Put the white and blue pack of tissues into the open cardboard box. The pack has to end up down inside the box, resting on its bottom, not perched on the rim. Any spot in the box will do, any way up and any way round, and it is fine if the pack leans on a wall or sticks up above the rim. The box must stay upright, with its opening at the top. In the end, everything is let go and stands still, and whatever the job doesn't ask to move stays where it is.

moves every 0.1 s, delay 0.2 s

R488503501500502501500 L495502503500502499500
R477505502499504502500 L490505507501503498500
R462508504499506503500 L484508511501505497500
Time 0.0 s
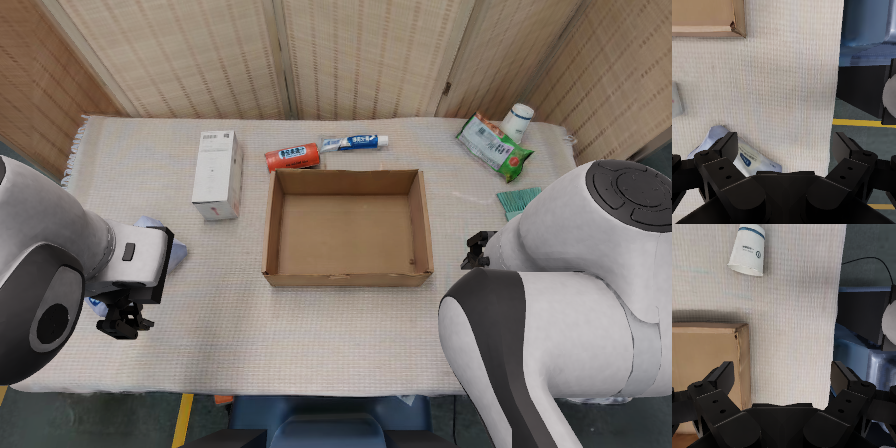C566 R551642279498600499501499400085e554556161 L427643279500600498500498400085e428555163

R452511505499507503500 L479512513501506497500
R449514507499507503500 L477514514500506497500
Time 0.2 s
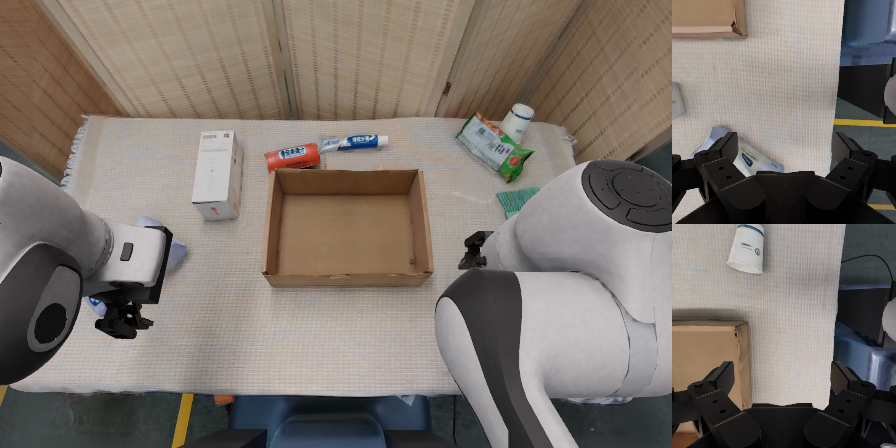C566 R548643279497600499499499400085e554556162 L426644280501600499499499400085e427555163

R448515508498508504500 L476515515500507497500
R448516508498509504500 L476515516500507497500
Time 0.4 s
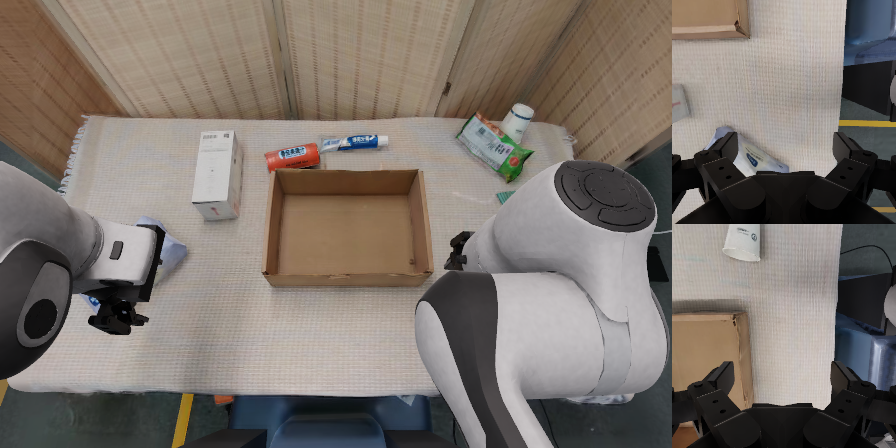C566 R539644280496600499495499400085e554555163 L423645282503600501495501400085e427554165

R448516509498509504500 L475514516500507497500
R459512508498507504500 L480511513500506498500
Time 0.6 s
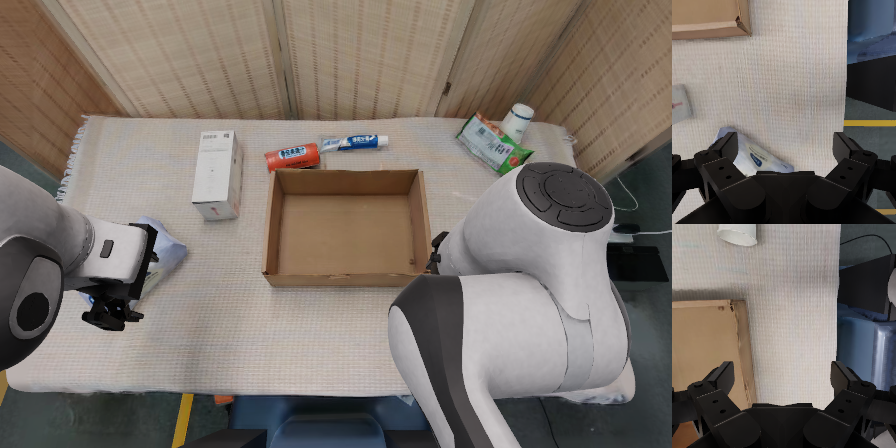C566 R532646280494600498491498400085e554554165 L420647284506600501492502400085e426553168

R458512509498507504500 L479511514500506498494
R456512509498508504500 L479511515500506498494
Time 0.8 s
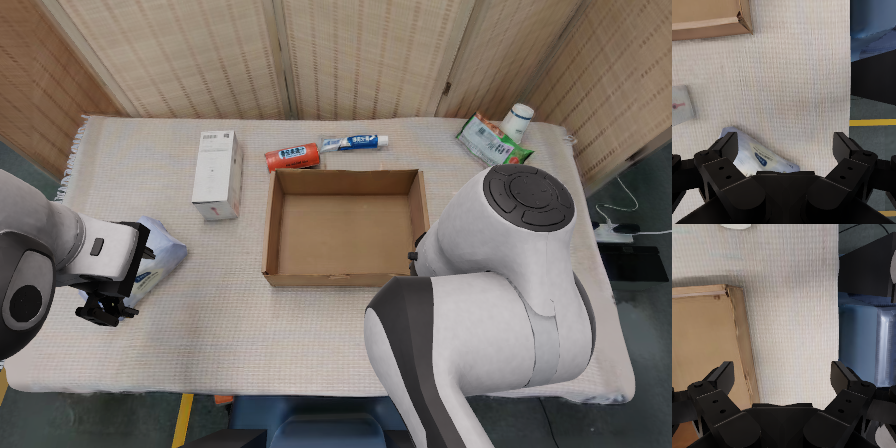C566 R527647280493600498489497401085e553554167 L418648286507600501490502400085e425553170

R450513510499508504500 L477512516500507498500
R458511508499507503500 L481511513500506498500
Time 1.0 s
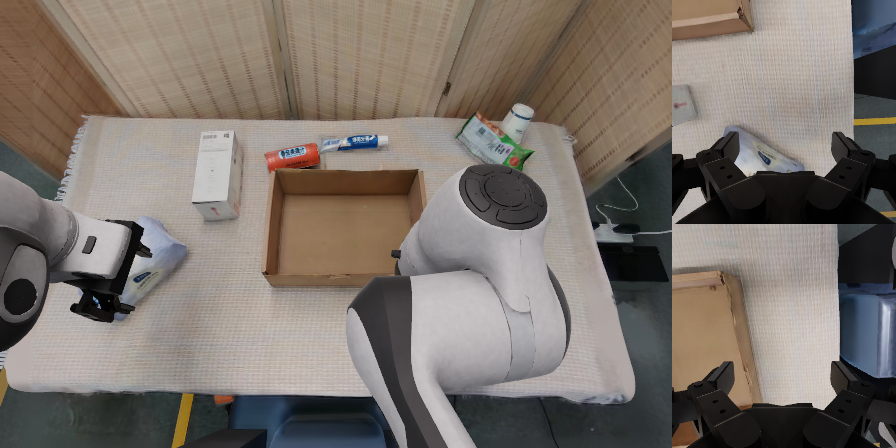C566 R522648281491600498486497401085e553553169 L416649287508600502488503401079e425552172

R457512508498507504500 L481512514500506498500
R455512508498508504500 L480512515500506497500
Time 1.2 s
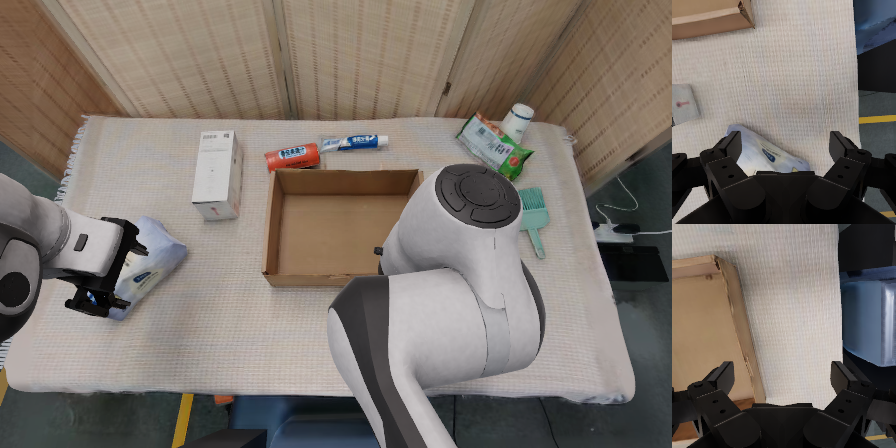C566 R515650282490599498483496402085e552552172 L412651289509600502484504401079e424551175

R450513509498508505500 L479513516500507497500
R458512507498507504500 L484511514500505497500
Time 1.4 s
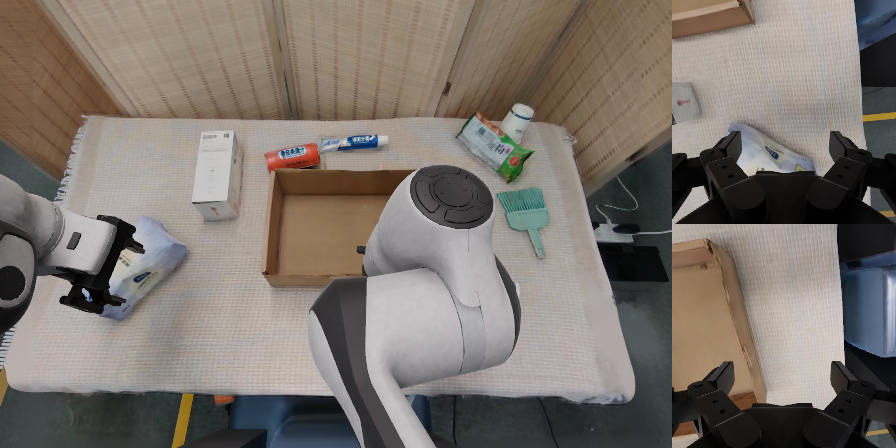C566 R511651282489599498480496402085e552551174 L410652290510599502482504402079e423551177

R456513507498507504495 L485512515500505496500
R454513508498508504495 L485512516500506496500
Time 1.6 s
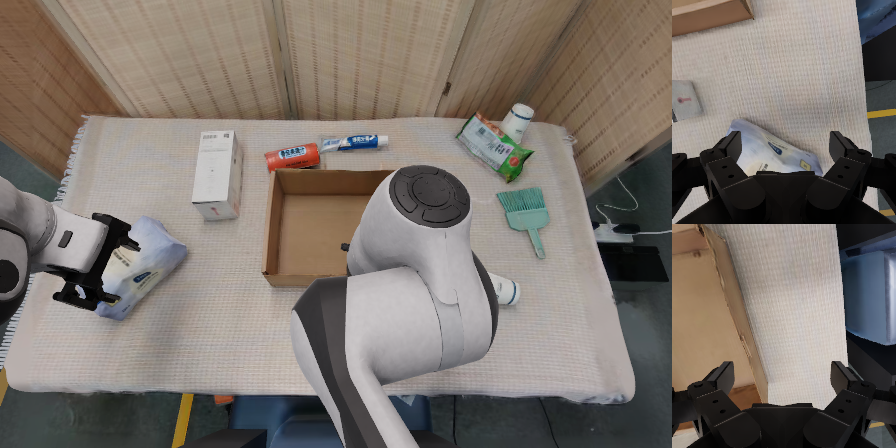C566 R505652283487599498477495403085e551550177 L407653292511599502480505402079e423550179

R448514509498508504500 L483513518501507495500
R457512507498507504500 L486511516500506496500
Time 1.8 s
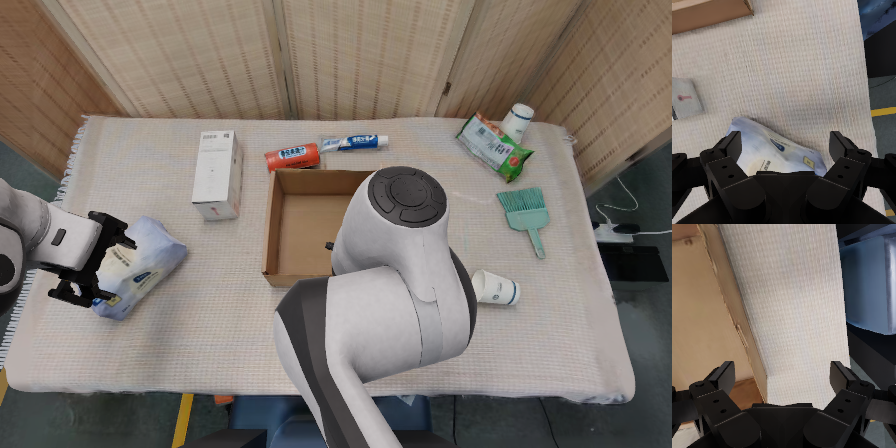C566 R498653284485599498474494404080e550550181 L404654293513599503477505403079e422549183

R455513507497507504500 L486512516500506496495
R454513508497508504500 L485513517500506496495
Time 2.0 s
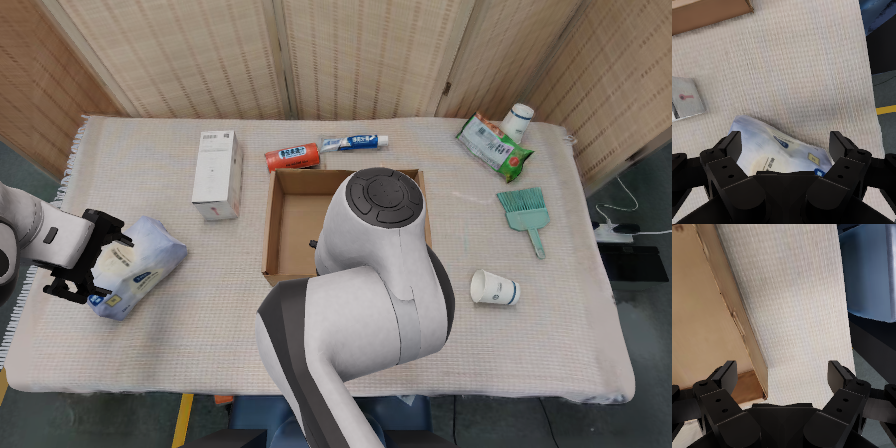C566 R492655284484599498471493404080e549549184 L401656295514599503474506404078e421549186

R448514508498509505500 L483513519501507496500
R456512507498507504500 L486512516501505496500
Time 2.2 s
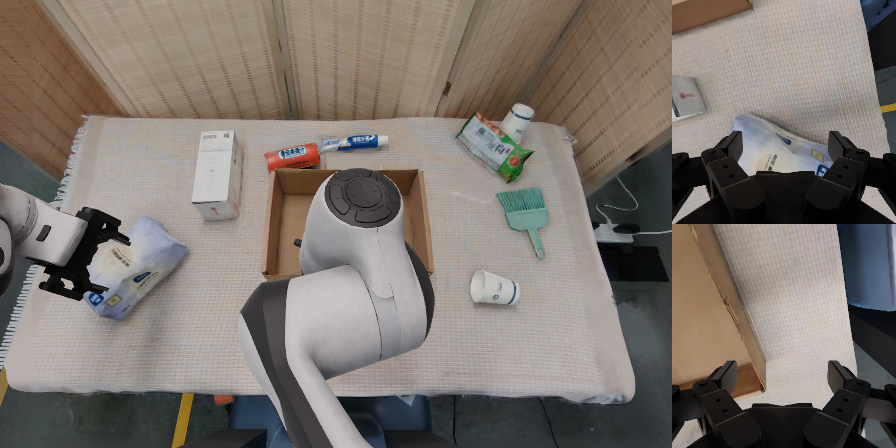C566 R488656285483599498469493405080e548549187 L400656296516599503472507404074e421549188

R454513506498507504500 L485512516501505496500
R453514507497507504500 L484513517501506496500
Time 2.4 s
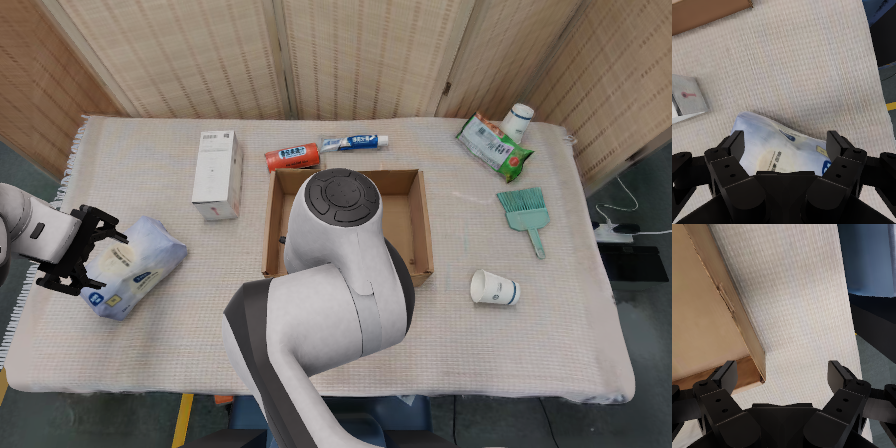C566 R481657286481598498466492406080e546548191 L397658298518598503470508405074e420548192

R448514507497508505500 L482514518501507496500
R456513506497507505500 L485512516500506497500
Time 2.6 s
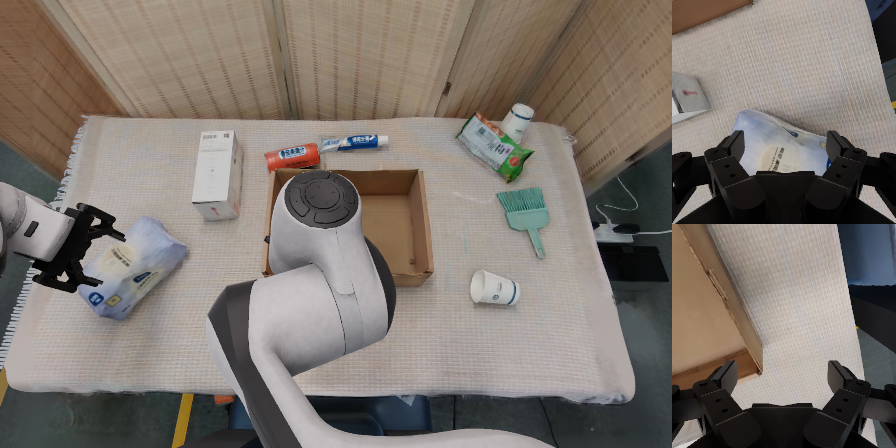C566 R477658286480598499464491407080e545548194 L395659299519598503468509406074e420548194

R454514506497507505500 L484513517500506497500
R452514507498508505500 L484513517500506497500
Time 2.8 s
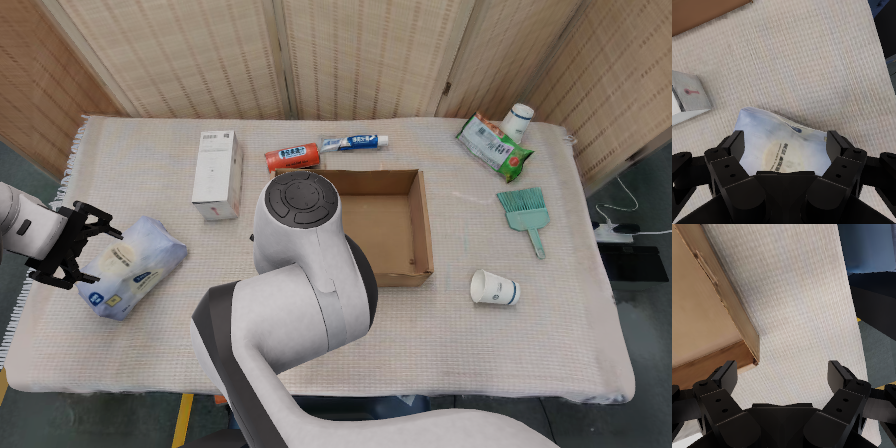C566 R470659287479598498461490408080e544548198 L393660301521598503465511407074e419548197

R447515507498509505500 L482514518500506496500
R456513506498507504500 L485512515500505497500
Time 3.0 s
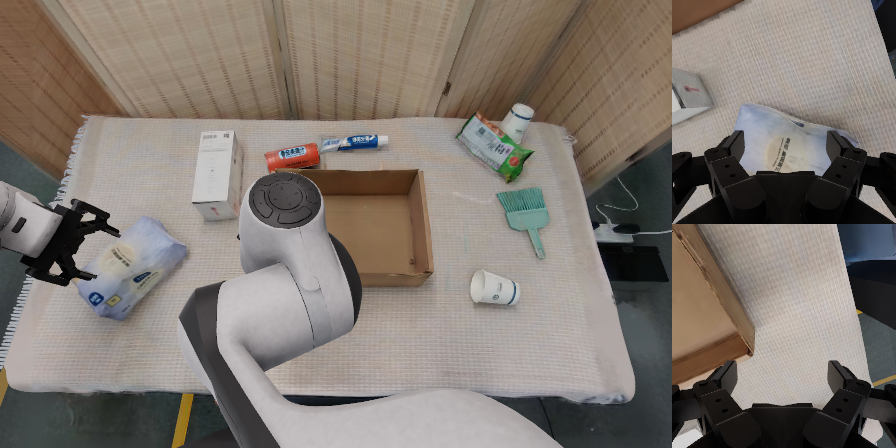C566 R463661288476597499458488410080e542549203 L390661303522597504463512408074e419549202

R455514506498507504500 L484513515500506497500
R454515508498507503500 L484513515500506496500
